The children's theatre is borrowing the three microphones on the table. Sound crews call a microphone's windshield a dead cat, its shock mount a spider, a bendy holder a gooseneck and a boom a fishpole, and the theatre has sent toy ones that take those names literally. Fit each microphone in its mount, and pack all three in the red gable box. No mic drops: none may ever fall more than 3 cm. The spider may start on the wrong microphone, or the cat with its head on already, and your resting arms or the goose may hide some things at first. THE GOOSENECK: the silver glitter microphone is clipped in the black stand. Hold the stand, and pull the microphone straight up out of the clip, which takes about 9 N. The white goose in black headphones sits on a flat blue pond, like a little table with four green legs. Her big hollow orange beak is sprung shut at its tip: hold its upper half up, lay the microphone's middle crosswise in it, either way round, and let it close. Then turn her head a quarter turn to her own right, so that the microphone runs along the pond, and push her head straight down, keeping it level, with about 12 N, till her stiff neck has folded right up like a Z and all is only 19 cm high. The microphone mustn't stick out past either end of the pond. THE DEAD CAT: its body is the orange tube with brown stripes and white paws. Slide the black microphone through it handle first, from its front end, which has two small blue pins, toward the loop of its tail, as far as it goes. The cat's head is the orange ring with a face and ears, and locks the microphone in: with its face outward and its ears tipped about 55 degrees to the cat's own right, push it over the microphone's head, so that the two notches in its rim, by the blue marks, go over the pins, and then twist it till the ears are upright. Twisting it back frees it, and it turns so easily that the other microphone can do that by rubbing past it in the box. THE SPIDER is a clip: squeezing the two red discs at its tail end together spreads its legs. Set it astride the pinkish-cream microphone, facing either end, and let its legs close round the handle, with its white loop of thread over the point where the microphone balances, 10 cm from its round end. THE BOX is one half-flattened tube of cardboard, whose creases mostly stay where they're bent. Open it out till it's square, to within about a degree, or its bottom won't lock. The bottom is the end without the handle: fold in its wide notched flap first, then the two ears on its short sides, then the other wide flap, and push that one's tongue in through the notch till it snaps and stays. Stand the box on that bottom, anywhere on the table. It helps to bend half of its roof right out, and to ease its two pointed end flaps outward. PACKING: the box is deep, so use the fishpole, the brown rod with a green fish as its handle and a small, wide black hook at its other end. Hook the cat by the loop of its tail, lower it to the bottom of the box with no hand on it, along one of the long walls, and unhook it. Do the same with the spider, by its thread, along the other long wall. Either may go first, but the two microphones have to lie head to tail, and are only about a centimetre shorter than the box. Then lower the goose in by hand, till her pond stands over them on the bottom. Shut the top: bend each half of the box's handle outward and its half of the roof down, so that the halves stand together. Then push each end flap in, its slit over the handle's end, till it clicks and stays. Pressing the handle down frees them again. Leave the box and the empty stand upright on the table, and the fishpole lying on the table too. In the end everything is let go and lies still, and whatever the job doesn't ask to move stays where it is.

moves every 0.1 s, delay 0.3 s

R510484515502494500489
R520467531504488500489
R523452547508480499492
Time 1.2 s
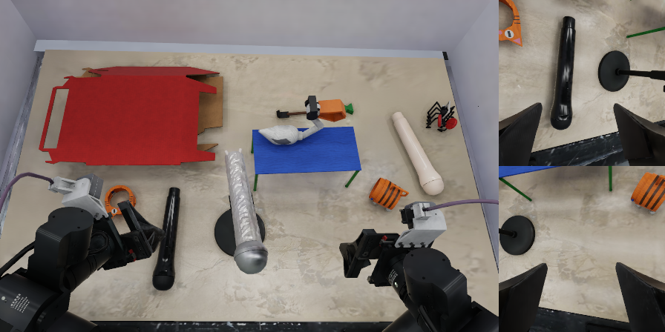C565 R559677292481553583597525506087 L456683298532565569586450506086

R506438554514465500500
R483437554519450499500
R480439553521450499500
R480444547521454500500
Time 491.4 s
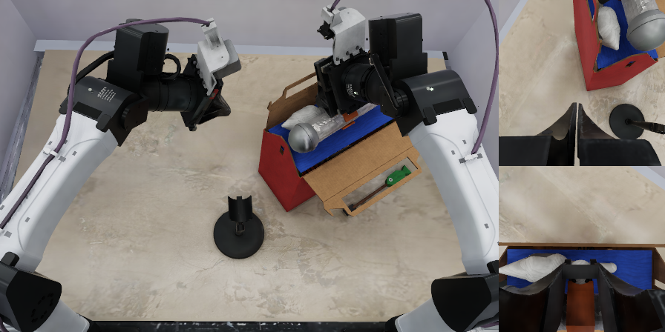C565 R541651356458564564584500554036 L498649347584545530535498406000

R503503498505499502490
R503503498505499502490
R503505498505499502490
R503507498505500502490
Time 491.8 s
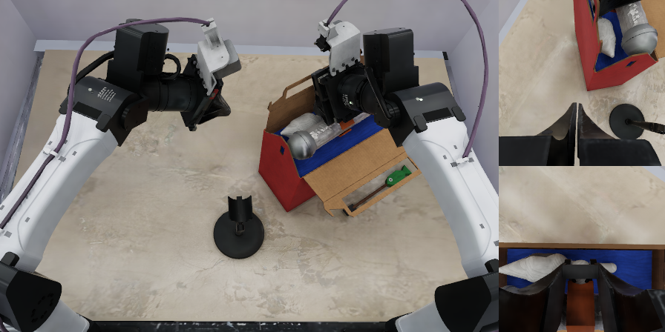C565 R541658356458565564584500555036 L498649347584545530535498406000

R503508499505500502490
R502508499505500502490
R502508499505500502490
R502509499505500502490
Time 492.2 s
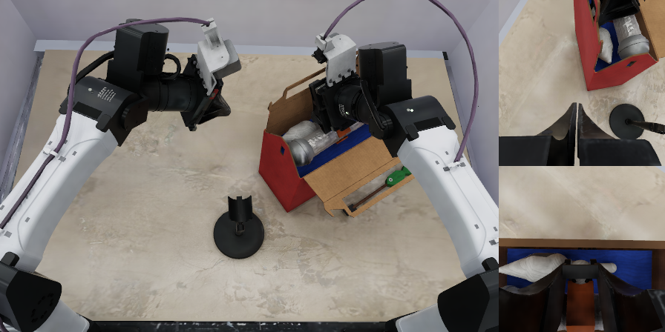C565 R541664356458564564584500555036 L498649347584545530535498406000

R499507498505500502490
R497504498505500502490
R497508495502501501490
R498514492499502500490
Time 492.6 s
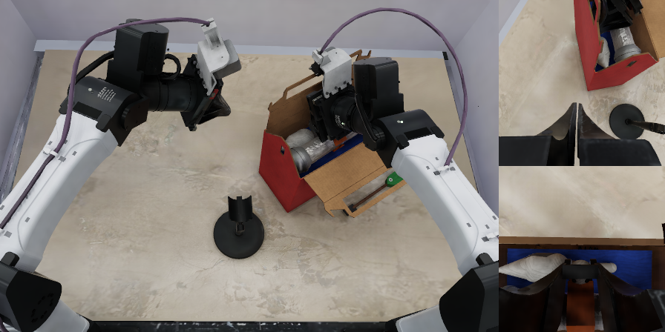C565 R541671356458563565584499555036 L498649347584545530535498406000

R498513492
R498518492496501499490
R498521492495501498490
R499524491494500497490
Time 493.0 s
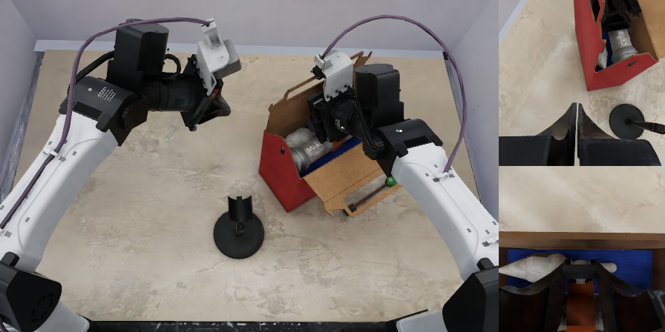C565 R541672356457559568584498554036 L498649347584545530535498406000

R499526490493500497490
R500529488491500497490
R501532487490500496490
R502534485489500496490
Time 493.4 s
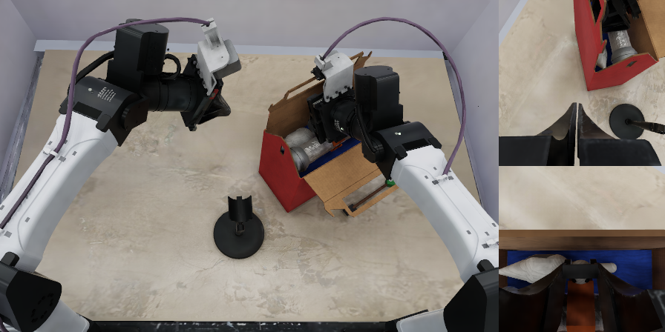C565 R541672357458558569585498553036 L498649347584545530535498406000

R502534485489500496490
R501530486490499496490
R501524488491499497490
R501524488491500497490
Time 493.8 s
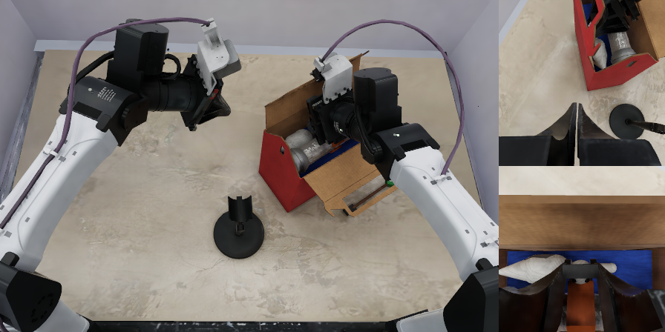C565 R541674356458559569585498553036 L498649347584545530535498406000

R501524487491500497490
R501524487491500497490
R501524487491499497490
R501524487491499497490
R501524487491499497490
R501524487491500497490
R501524487491500497490
R501524488491500497490
R501524488491500497490
R501524488491500497490
R501524488491500497490
R501524488491500497490
R501524488491499497490
R501523488491499497490
R501523488491499497490
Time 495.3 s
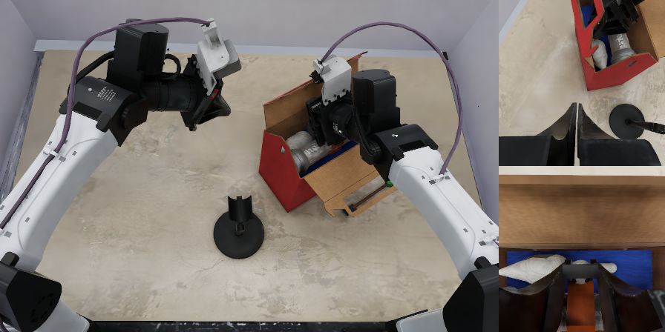C565 R541675356458560569585498553036 L498649347584545530535498406000

R501511494496500499490
R500498500500500500490
R501493503502501501490
R501488506504501501490
R501488506504501501526
R501488506504501501526
R501488506504501501522
R501488505504501501500
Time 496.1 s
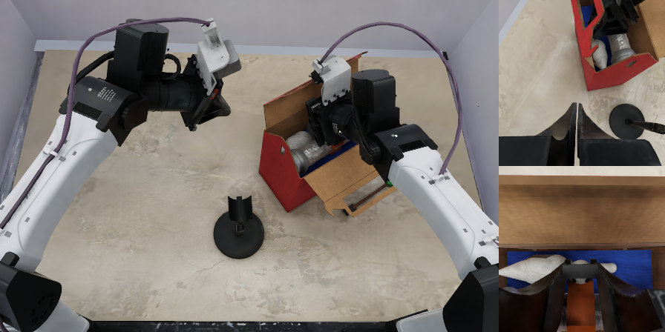C565 R541675356458560569585498553037 L498649347584545530535498406000

R501488505504501501500
R501488505504501501500
R501488505504501501500
R502488506504501501500
